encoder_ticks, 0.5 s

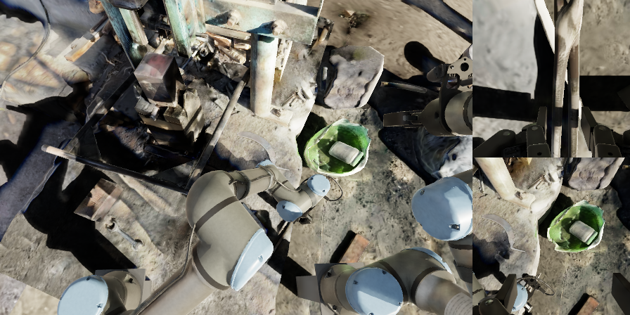R joints -73 -54 -112 -77 82 15, 373 -423 626, 46 -1 -89, -1 -100 1, 87. L joints -144 -150 -80 -52 87 -15, 273 -262 13, -16 13 -98, -63 -78 0, 35. Camera 38 -8 1179, 41 -2 -91, -3 -100 1
1222,1432,769,1173,2978,2219,87,413,340,1137,1461,3042,1875,35

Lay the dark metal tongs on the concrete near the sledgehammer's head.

1222,1432,769,1173,2978,2219,87,412,336,1136,1467,3042,1875,35
